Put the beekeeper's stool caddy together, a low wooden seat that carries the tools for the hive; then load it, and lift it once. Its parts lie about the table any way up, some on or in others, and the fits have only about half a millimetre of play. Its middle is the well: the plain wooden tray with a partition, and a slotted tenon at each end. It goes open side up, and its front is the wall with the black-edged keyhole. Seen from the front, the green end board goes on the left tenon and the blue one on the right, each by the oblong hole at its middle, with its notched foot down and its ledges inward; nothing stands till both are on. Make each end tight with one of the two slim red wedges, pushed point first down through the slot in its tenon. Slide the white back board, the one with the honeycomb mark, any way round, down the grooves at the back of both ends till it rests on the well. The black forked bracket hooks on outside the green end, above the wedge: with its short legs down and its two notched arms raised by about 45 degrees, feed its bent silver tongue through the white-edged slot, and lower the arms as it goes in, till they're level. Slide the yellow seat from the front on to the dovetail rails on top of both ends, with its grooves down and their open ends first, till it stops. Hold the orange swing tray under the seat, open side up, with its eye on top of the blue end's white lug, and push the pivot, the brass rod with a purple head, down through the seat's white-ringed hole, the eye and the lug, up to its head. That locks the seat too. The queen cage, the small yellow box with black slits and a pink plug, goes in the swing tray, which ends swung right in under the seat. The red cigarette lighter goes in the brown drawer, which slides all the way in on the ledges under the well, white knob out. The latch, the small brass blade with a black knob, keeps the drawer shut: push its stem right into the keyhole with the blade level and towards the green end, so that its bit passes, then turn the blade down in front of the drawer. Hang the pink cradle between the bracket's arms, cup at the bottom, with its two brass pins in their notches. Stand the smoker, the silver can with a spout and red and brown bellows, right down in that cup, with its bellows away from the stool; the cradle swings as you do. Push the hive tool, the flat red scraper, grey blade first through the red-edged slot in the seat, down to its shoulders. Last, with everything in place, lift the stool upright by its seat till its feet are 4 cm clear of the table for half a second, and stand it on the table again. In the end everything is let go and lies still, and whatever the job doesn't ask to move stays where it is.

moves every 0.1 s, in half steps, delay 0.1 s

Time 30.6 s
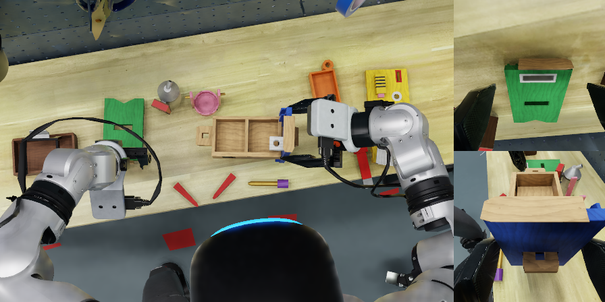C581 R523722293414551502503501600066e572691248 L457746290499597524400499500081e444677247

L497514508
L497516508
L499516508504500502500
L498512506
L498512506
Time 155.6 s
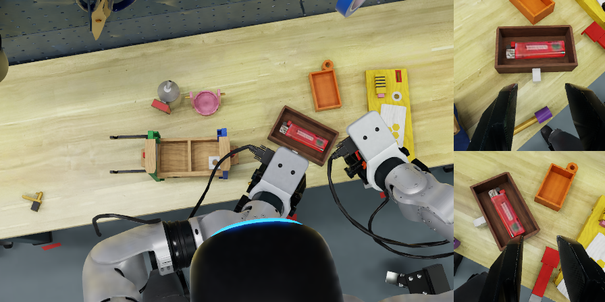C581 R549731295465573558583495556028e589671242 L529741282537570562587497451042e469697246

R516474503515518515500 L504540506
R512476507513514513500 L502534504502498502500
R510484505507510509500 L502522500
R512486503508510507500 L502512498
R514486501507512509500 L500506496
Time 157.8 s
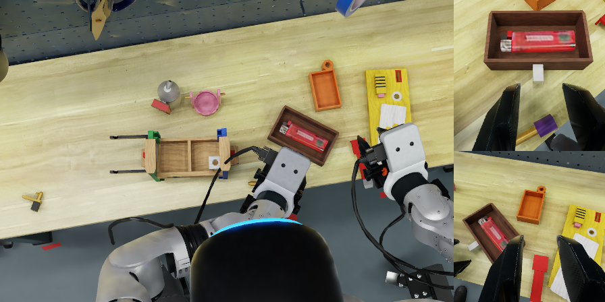C581 R555723295468558575592501539028e592669234 L531749284535570563588498453037e474699245

L503512514
L503510516500500500500
L501506516
L501506516
L503506516
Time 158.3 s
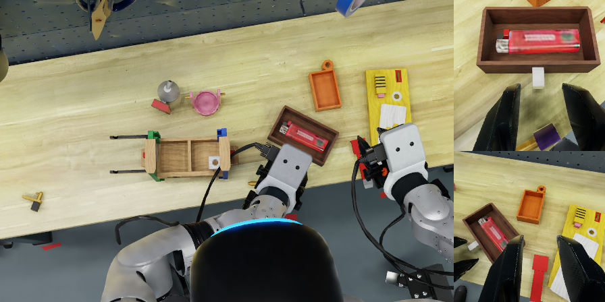C581 R555723295468558575592501539028e592669234 L532752285535570562588498453037e477699245

L503508518
L503508518
L501506516
L499502512
L497498510
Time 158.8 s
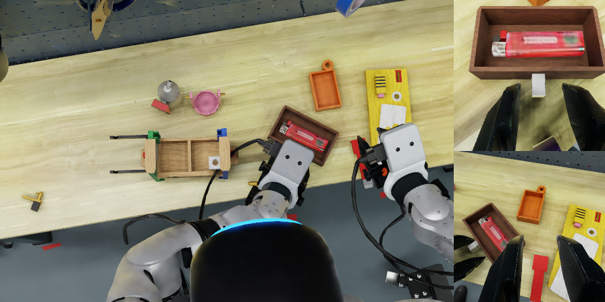C581 R555723295468558575592501539028e592669234 L533754287535570562588497453037e479699245

L497498508502500500464
L497498508502500500464
L498498506502500500478
L498498504502500500491
L498498504500500500491
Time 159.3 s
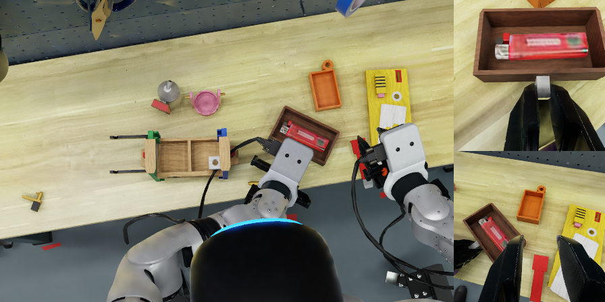C581 R555723295468558575592501539028e592669234 L533754288535570562588498453010e479699246

L498498504500500500491
hold
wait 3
L500478500
L500456502
L496434494
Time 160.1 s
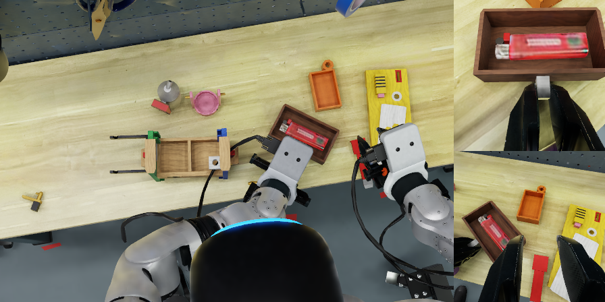C581 R555723295468558575592501539028e592669234 L532752289535570562588498453010e478699246

L499422484500498498491
L499428482
L494430471500496498491
L483434461500492500491
L477432452498490500491
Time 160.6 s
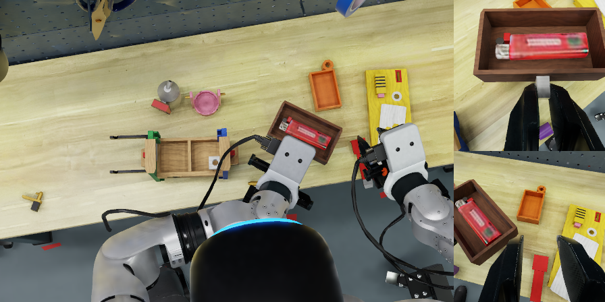C581 R555723295468558575592501539028e592669234 L530737285533569564589499455010e472697248

L488456465498494498491
L482458465498492498491e490512477
L471458458500488500491
L464446447500486500491
L474460466500490500491
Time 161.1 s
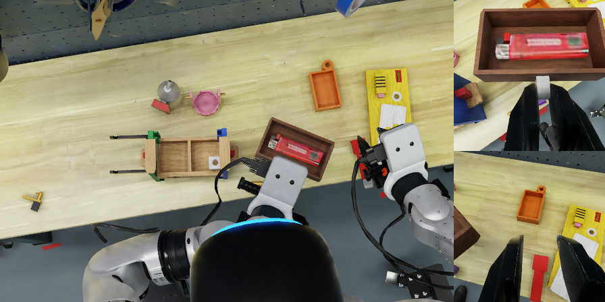C581 R555723295468558575592501539028e592669234 L526726277529570566592498461010e468699244

R500500500500500500508 L489480481
R500500500500500500508 L494498494
L496502496
L498502496
L498504496
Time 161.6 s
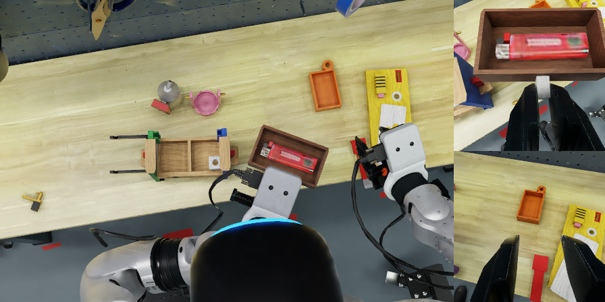C581 R555723295468558575592501539036e592669234 L524722274527569567593498464010e467699242

L498502498
hold
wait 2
R500500500500500500507
R500500500500500500507
hold
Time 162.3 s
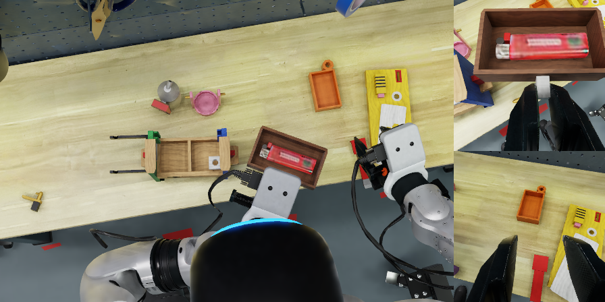C581 R555723295468558575592501539040e592669234 L523722273527570566593498464010e467699242

hold
hold
R500500500500500500506
R500500500500500500506
hold
hold
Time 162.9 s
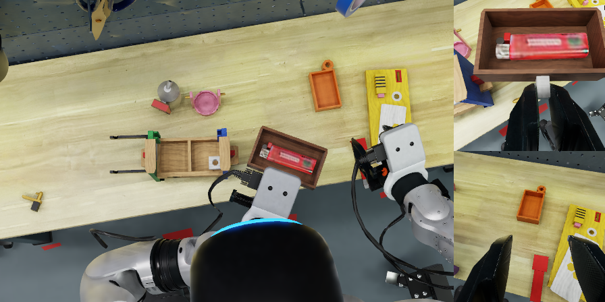C581 R555723295468558575592501539048e592669234 L523722273527570566593498464010e467699242

hold
R500500500500500500505
R500500500500500500505
hold
hold
hold
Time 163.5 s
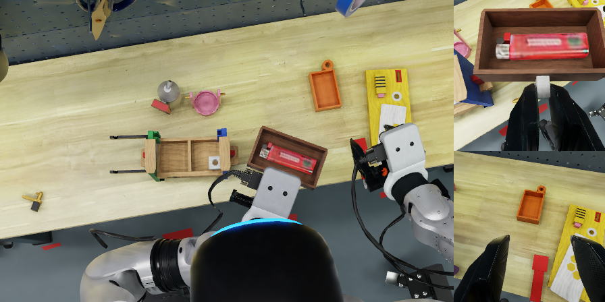C581 R555723295468558575592501539052e592668235 L523722273527570566593498464010e466699242

R482476503504490504506 L472500496502502500491
R464450505508480507506 L444500492
R458442505509478509500 L439498490
R449444506509474511507 L443488488502504494491
R443448506509470511507 L437488485502504494491
R449454506509472509500 L437490487
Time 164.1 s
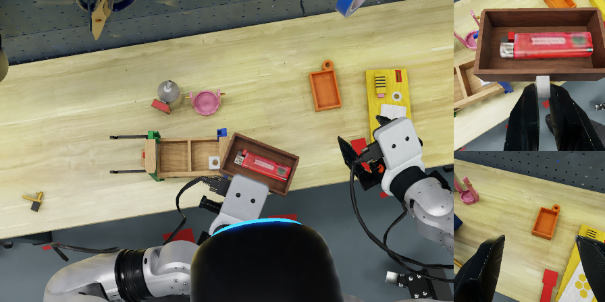C581 R548714296455553572586502551063e593664236 L511723271527571565593499463010e455695237

R450464502508470507505 L450488474502504496491
R448468500508468507505 L450488464504504496491
R450472500508470505500 L453490463e450452438
R450480498508468503505 L457494461506502494491
R444486496506466502505 L455498459506500494491
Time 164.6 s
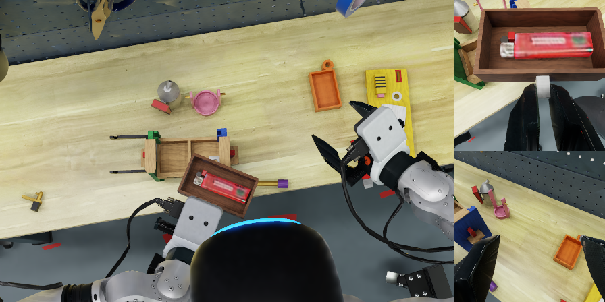C581 R538707296438546563572504569070e592663239 L497723262528572564592498461010e441685225

R452492497504470502500 L456500465506500498491
R454502493504470500505 L474522478506492496491
R453506491504466498505 L481548485506484496491
R456506493504468498500 L477560486502480498491
R455518491502466496500 L486568497502474500491
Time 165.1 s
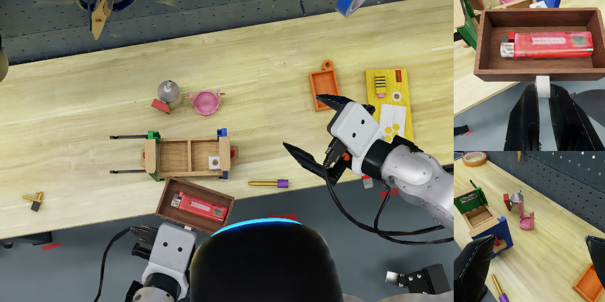C581 R526705295422542546552502585078e589668244 L489730256523570568595497470010e438680215

R447526488502460496500 L498574506502468500491
R461522491502470496500 L502556502500476502491
R463532489500470494500 L496558504498476506491
R455540485501464492500 L501564508498470504491
R445550484501458492500 L507566513498472502491
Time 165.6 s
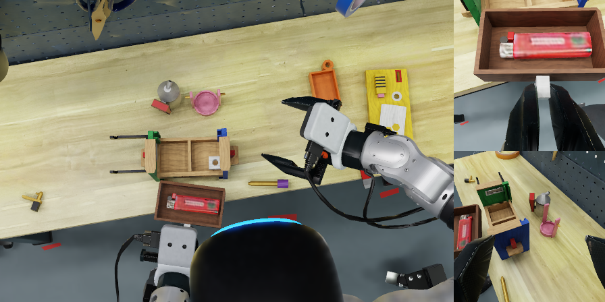C581 R517710293414543528532501595078e585674249 L491741258511569572599496489010e445690212

R457556485501462490500 L495552512498480506491
R467550488501468492500 L491538509500490506491
R477540490502476494500 L496522504
R482532493502482494500 L498512498
R484526495502484496500
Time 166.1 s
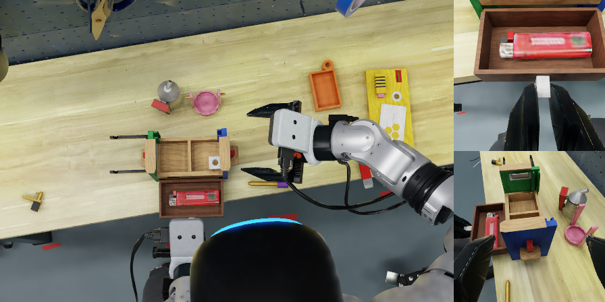C581 R509720290412547507509501600078e576681255 L491750261500570572600498502010e453697211

R482520497502486498500
R486516499502490498500 L502500496
R488512499502490498500 L502500496
R486510499502490498500 L502500496
R484510497502490500500
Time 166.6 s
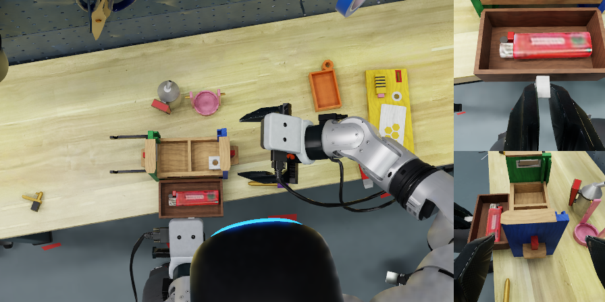C581 R507725289413549501502501600078e573684257 L491750261500570572600498502010e453697211

R486510497502490500500
R490504499502492500500
R492498501
R492494501
R492492501
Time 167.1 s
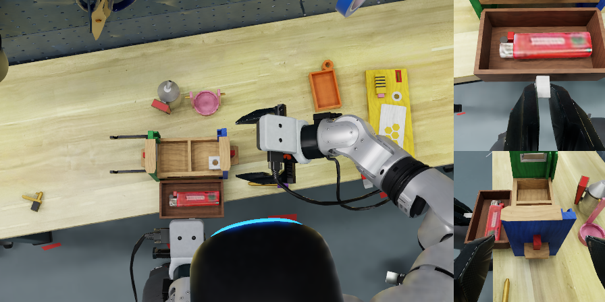C581 R506727288413550498499501600078e570685258 L491750261501569572600498501010e453697211

R492494499
R492494499
R494496500
R494496500
R496498500
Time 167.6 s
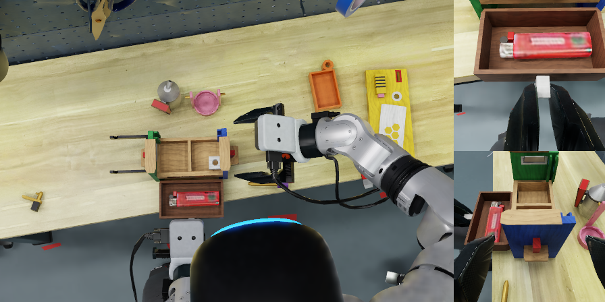C581 R505727288413550497497500600078e569685258 L491750261501569572600498501010e453697211

hold
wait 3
R484508499
R468518498498500498500
R464524499
R474526502
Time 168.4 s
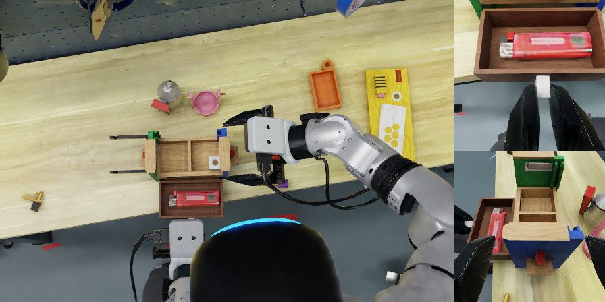C581 R501728287413549496495501600078e567686259 L491750261501569572600498501010e453697211

R488518503
R496508504
R502502502502500498460
R500502502502500500460
R500502500500500500460
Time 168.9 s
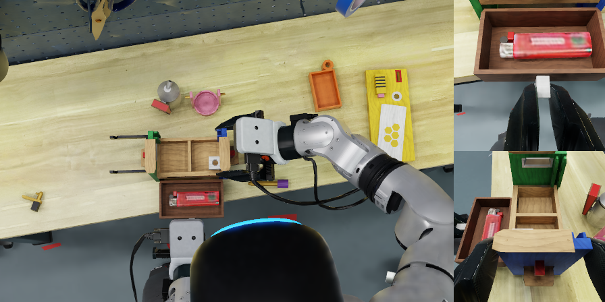C581 R498730288414550496496501600066e564687260 L491750261501569572600498501010e453697211

R500502500500500500460
R500502500500502500460
R506508498498502496490
R510516495496502494490
R517522493495502490490
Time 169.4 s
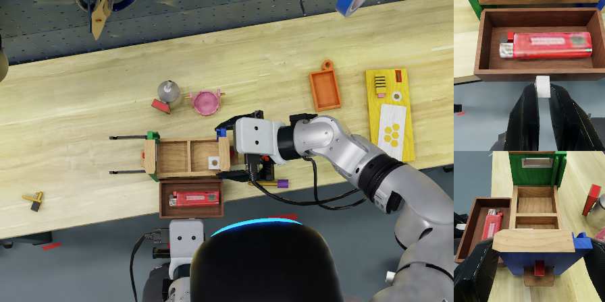C581 R498730288414550496496501600066e564687260 L491750261501569572600498501010e453697211

R521528491495502488490
R521528491495502488490
R525532490493502485490
R529536488491502483490
R531540488491504483490
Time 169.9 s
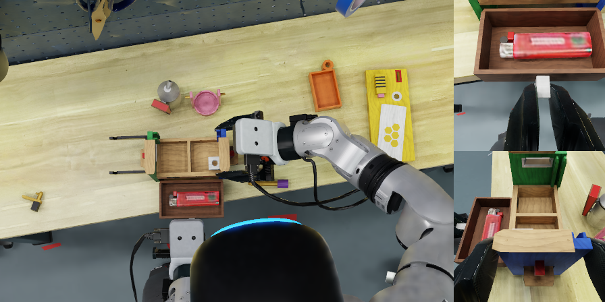C581 R498730288414550496496500600066e564687260 L491750261501569572600498501010e453697211

R533544486491504481490
R535546484489504481490
R539552483489504479490
R539550483487504479490
R537550483489504479490
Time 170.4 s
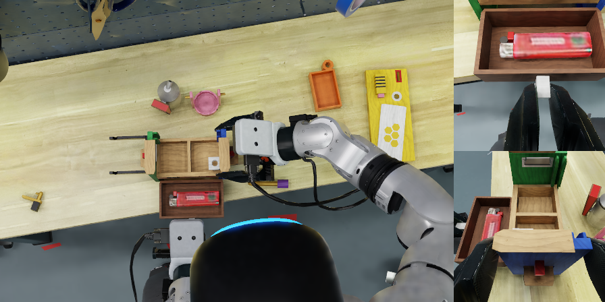C581 R498730288414551497496500600066e564687260 L491750261501569572600498501010e453697211

R537550483487504479490
R537550483487504479490
R537550483487504479490
R537550485489504479490
R537550485489504479490
R537550483487504479490
R537550483487504479490
R537550483487504479490 L500502502498498500491
R537550483489504481490
R537550483489504481490
R537550483489504481490
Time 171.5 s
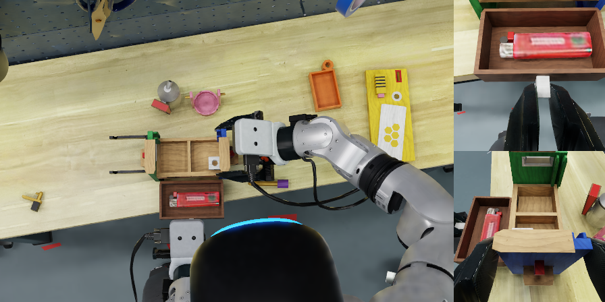C581 R498730288414551497496500600066e564687260 L491751261501570571600498501010e453697211

R537550483487504479490
R537550483487504479490
R537550483487504479490
R537550483487504481490
R537550483487504481490
R537550483487504479490
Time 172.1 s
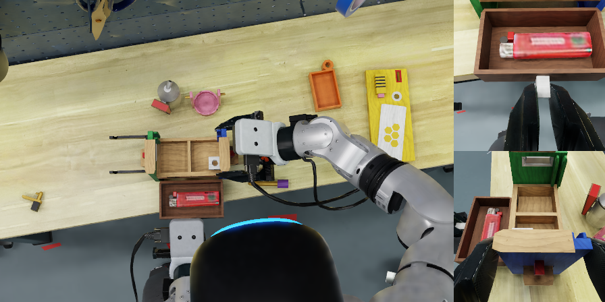C581 R498730288414551497496500600066e564687260 L491751261500570571600498502010e453697212

R537550483487504479490
R537550483487504479490
R537548483489504481490
R537548483489504481490
R537550483489504479490 L500498502500498500491
R537550483487504479490 L502498502
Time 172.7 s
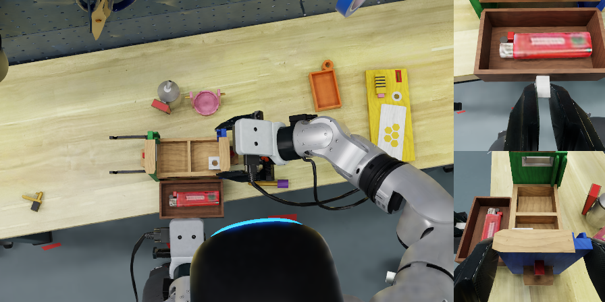C581 R498730288414551497496500600066e564687260 L491751261500570571600498502010e453697212

R537550483487504479490 L502498502
R537550483487504481490
R537550483487504481490
R537548483487504481490
R537550483487504479490
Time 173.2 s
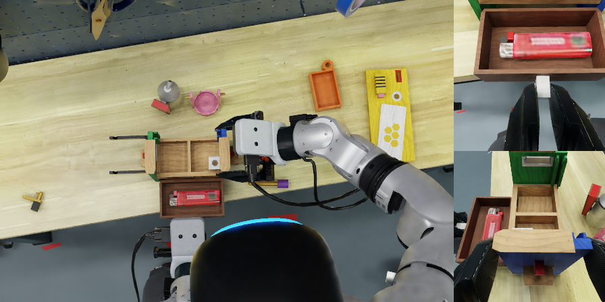C581 R498730288414551497496499600066e564687260 L491750261500570571600498503010e454697212

R537550483487504479490
R537550483487504479490
R537550483487504479490
R537550483487504479490 L498498504502498502491
R537548483487504481490 L498498506
R537550483487504481490 L497498510
R537548483489504481490 L497500510
R537550483487504479490 L499500512
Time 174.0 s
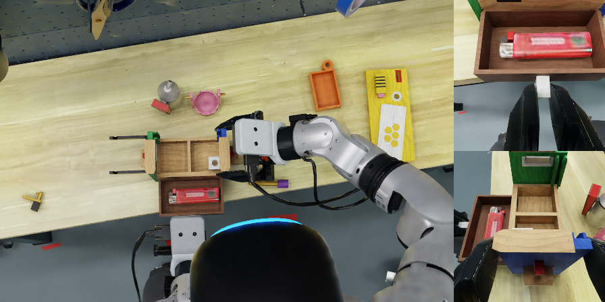C581 R498730288414551496496500600066e564687260 L491750263499570572600498503010e454697212

R537550483487504479490 L499500516502500500491
R537550483487504479490 L499498520
R537550483487504481490 L498498522
R537548483487504481490 L498498522
R537548483487504481490 L498498522
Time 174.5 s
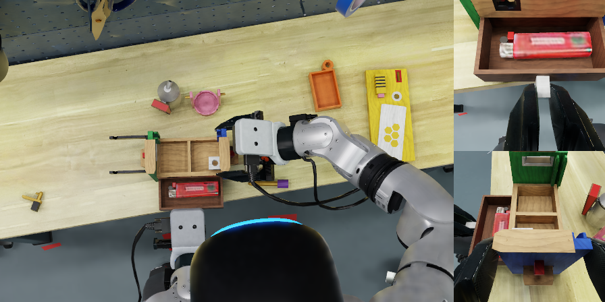C581 R498730288414551496496500600066e564687260 L491750265499570571600499503010e454698214

R537550483487506479490 L497498520
R537550483487504479490 L499498520
R537550483487504479490 L498498522
R537548483487504481490 L498496524
R537548483489504481490 L496496522
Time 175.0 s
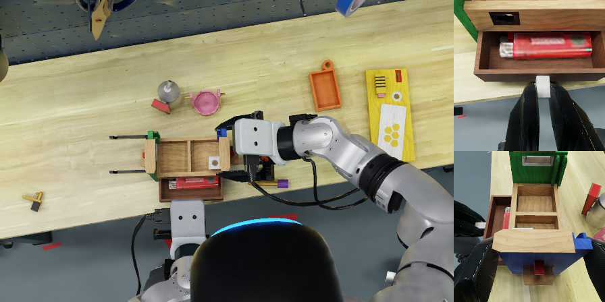C581 R498730288414551497496500600066e564687260 L491750269499570571600499503010e454698216

R537548483487504481490 L496496522
R537548483487504481490 L496498522
R537548483487504481490 L498498524
R537548483487504481490 L498496522
R537550483487504481490 L496496522
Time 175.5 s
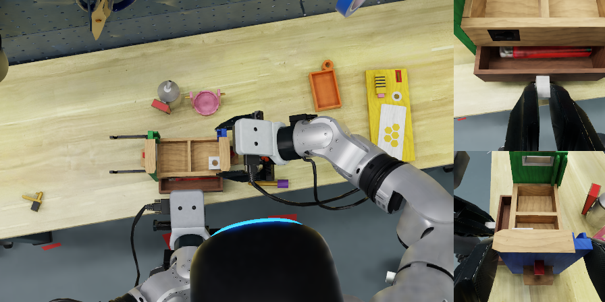C581 R498730288414551497496500600066e564687260 L491750272499570571600499503010e455699219

R537548483487504481490 L496496522
R537548483487504481490 L496498526
R537550483487504479490 L498498524
R537548483487504481490 L498496524
R537550483487504481490 L496496522
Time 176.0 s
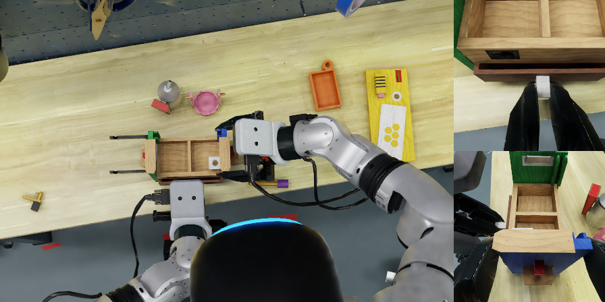C581 R498730288414551497496499600066e564687260 L491750275499570571600499503010e455699221

R537548483487504479490 L496496524
R537548483487504479490 L496496524
R537550483487506479490 L495498520
R537548483489504481490 L497496514
R537548483489504481490 L500500500500500500491
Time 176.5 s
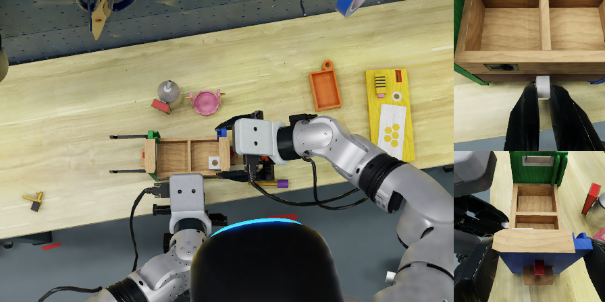C581 R498730288414552497496500600066e564687260 L491750277499570571600499503010e455699222

R537548483489504481490
R537548483489504481490
R537548483487504481490
R537550481487504481490 L499504488
R537550483487504481490 L498508476
R537548483489504481490 L498510466
R537548483487504481490 L499514460
R537548483487504481490 L499516456
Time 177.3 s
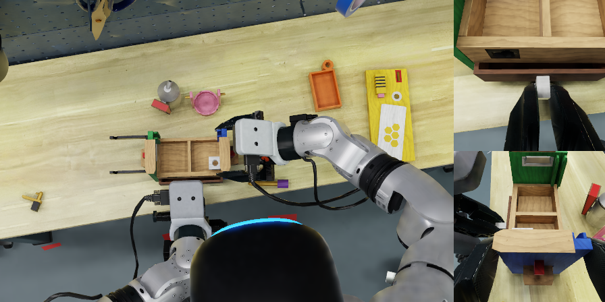C581 R498730288414551497496499600066e564687260 L491750275499569572600497504010e455699220

R537550483487504481490 L499518454
R537548483487504481490 L497520454496502504491
R537550485487504479490 L497522454494502504491
R537548485489506479490 L497524454492502505491
R537548489489508479490 L497524458490502505491
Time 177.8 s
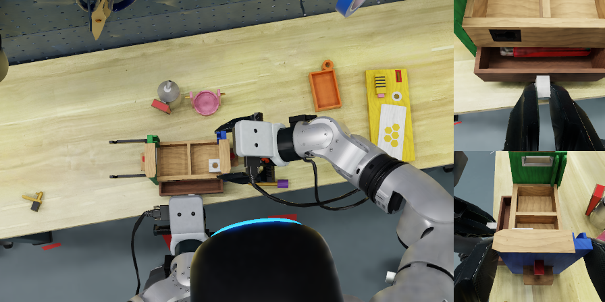C581 R498730287414551495494500600066e564687260 L491750271499566575600496505010e456699216

R537548489489508481490 L497526458490504505491
R537548491489508481490 L497526458490502503491
R537548491489508481490 L497528454490502503491
R537548491489508481490 L498528450488502505491
R539548491489508481490 L498530450486504505491
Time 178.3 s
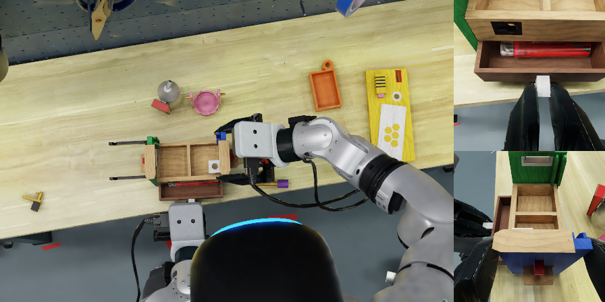C581 R498730286414551494494500600066e564687260 L491751269499564577600496505010e456699214

R539548493489508481490 L497530452484504505491
R539548493489508479490 L497530456484504505491
R539548493489508479490 L497530456484504505491
R539548493489508479490 L497530458484504505491
R539548493489508479490 L497530458484504505491
R539548493489508479490 L497530458484504505491
R539548493489508479490 L497528458484504505491
R539548493489508479490 L497528458484504505491
R539548493489508479490 L497526464486504505491
R539548493489508479490 L496524470488504505491
R539548493489508479490 L498520474488502505491
R539548493489508479490 L497518480490502505491
R539548493489508479490 L497514484490502503491
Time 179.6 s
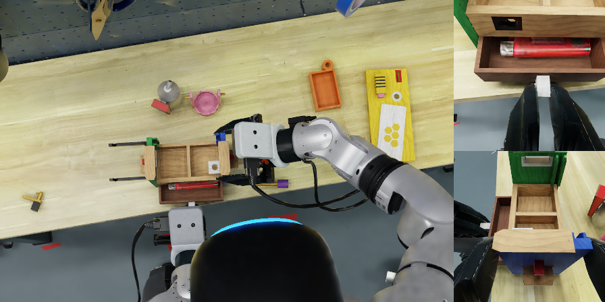C581 R498730286414551494493500600066e564687260 L491751268499564577600496505010e456699214

R539548493489508479490 L497512490492502503491
R539548493489508479490 L498510494492500501491
R539548493489508479490 L498508496494500502491
R539548493489508479490 L498506500
R539548493489508479490 L498502504498500502491
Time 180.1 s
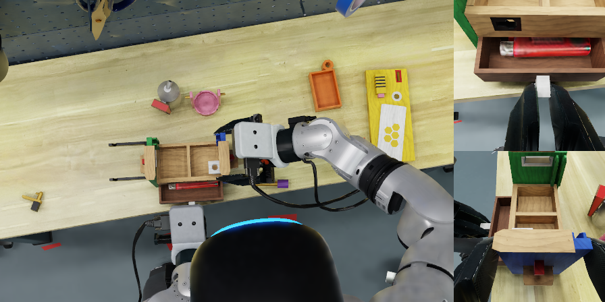C581 R498730286414551494493500600066e564687260 L491751268498566575600497505010e456699214

R539548493489510479490 L498502506
R539548493489508479490 L497500512
R539548493489508479490 L497500516
R539548493489508481490 L500500500
R539548493489508481490 L500500500
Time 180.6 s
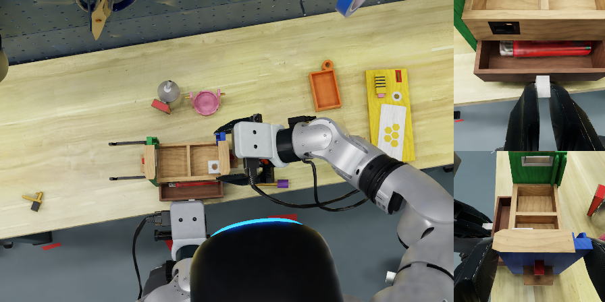C581 R498730286414551494494500600066e564687260 L491751269498567574600498505010e456699215

R539548493489508481490
R539548493489508479490
R539548493489508479490
R539548493489508479490 L500498506
R539548493489508479490 L499496510
R539548493489508479490 L497496516
R539548493489508479490 L497496516
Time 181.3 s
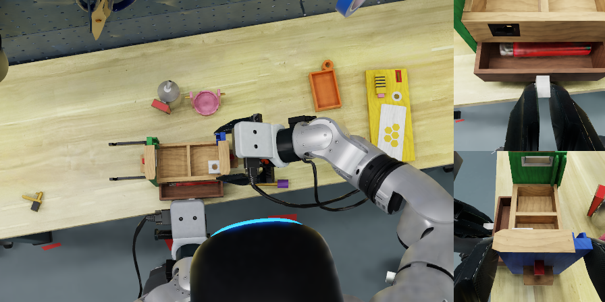C581 R498730286414551494493500600066e564687260 L491751270498567574600498505010e456699216

R539548493489508479490 L497496518
R539548493489508479490 L497496518
R539548493489508479490 L496496522
R539548493489508479490 L497496520
R539548493489508479490 L496496522
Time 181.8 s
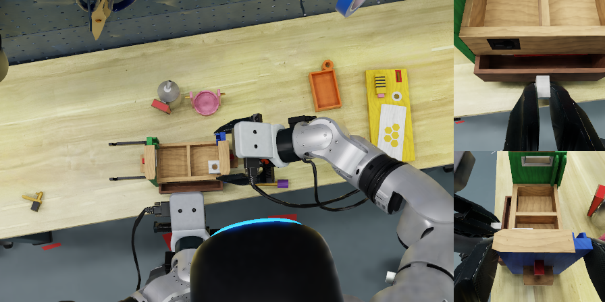C581 R498730286414551494493500600066e564687260 L491750272498567574600498504010e456699218

R539548493489508479490 L498496522500498498491
R539548493489508479490 L496496524
R539548493489508479490 L497498520
R539548493489508479490 L497498520
R539548493489508479490 L496498522
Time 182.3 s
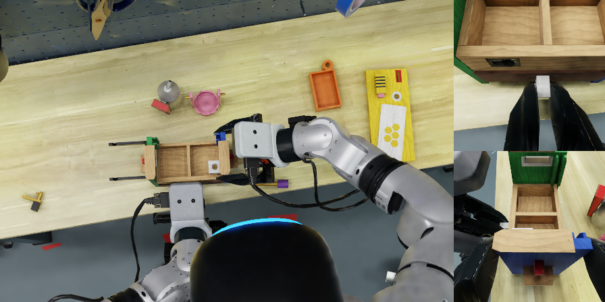C581 R498730286414551494493500600066e564687260 L491750276498568573600498505010e456700220

R539548493489508479490 L496496524
R539548491489508481490 L496496524
R539548489489508481490 L500500500500500500491
R537548489489506481490 L500500500
R537548487489506481490
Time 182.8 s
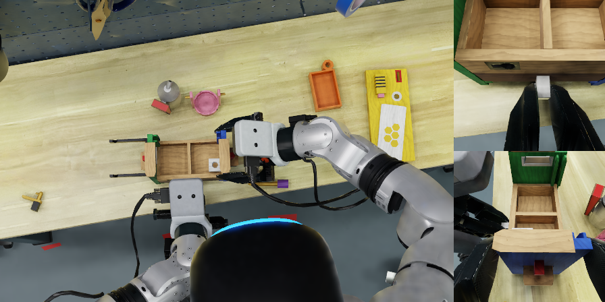C581 R498730287414551495495500600066e564687260 L491750276498568573600497505010e456700221

R537548487489506481490
R537548487489506479490
R537548487489506479490 L501506488
R537550487489506481490 L500510476
R537548487489506481490 L501514464
R537548487489506481490 L501518458
R537548487487506479490 L499522456
R537548487487506479490 L499526452494502504491
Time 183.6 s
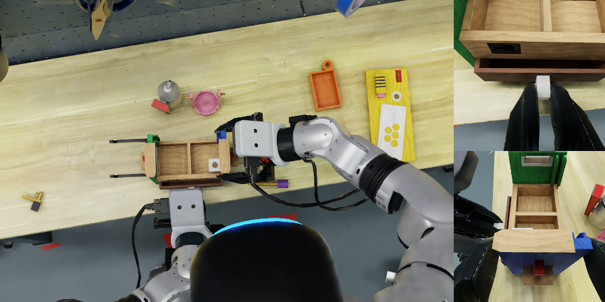C581 R498730287414551495495500600066e564687260 L491750274498565576600496506010e456700218

R537548487489506481490 L499524458492502503491
R537548489489506481490 L501528452488502503491
R537548489489506481490 L500530450488502503491
R537548489489506481490 L500532448488502503491
R537548489489508479490 L499532452486504505491
